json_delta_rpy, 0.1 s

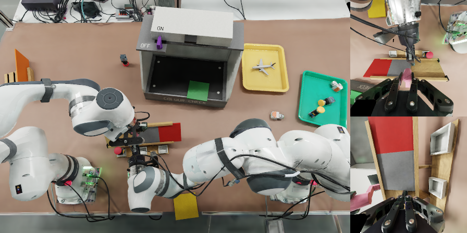R 136 226 91, 86 22 -45, -46 0 -89, 0. L 149 205 209, 0 -1 -100, -8 100 -1, 26. Camera -88 16 1042, 35 1 -94, 0 -100 -1

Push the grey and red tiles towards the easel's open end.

{"right": {"rotation": {"roll": -0.1, "pitch": -0.3, "yaw": -0.1}}, "left": {"grip": 0.00}}
